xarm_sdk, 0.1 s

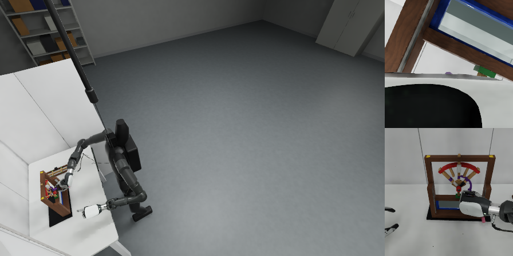R 558 -45 165, 96 -10 -27, -2 91 -42, 16, tips -58 135 171, -53 173 165, -41 122 106, -58 127 97, -85 124 93. L 404 264 171, 66 -61 -44, 69 26 67, 45, tips -5 119 188, -5 185 181, 5 124 115, 24 130 113, 45 130 116. Camera -29 1224 1692, -37 -59 -72, -84 53 0
right.set_servo_cartesian([557.8, -44.8, 164.9, -122.4, 60.2, -125.1])
right.set_gripper_position(140)
right.move_thumb(-57.5, 134.6, 171.4)
right.move_index(-52.7, 173.3, 165.4)
right.move_middle(-40.7, 121.9, 105.7)
right.move_ring(-58.5, 127.2, 97.2)
right.move_little(-85.2, 123.8, 92.7)
left.set_servo_cartesian([404.1, 263.8, 170.6, 123.1, 36.4, 68.0])
left.set_gripper_position(407)
left.move_thumb(-5.1, 119.0, 187.7)
left.move_index(-5.4, 184.9, 181.4)
left.move_middle(4.7, 123.7, 114.6)
left.move_ring(23.5, 129.6, 112.7)
left.move_little(44.6, 130.3, 116.5)

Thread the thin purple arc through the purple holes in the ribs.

right.set_servo_cartesian([557.7, -46.8, 166.0, -119.4, 57.2, -122.3])
right.set_gripper_position(0)
right.move_thumb(-57.7, 133.8, 171.7)
left.set_servo_cartesian([404.1, 263.8, 170.5, 123.1, 36.3, 68.0])
left.set_gripper_position(449)
left.move_thumb(-5.1, 119.2, 187.7)
left.move_index(-5.4, 184.7, 181.4)
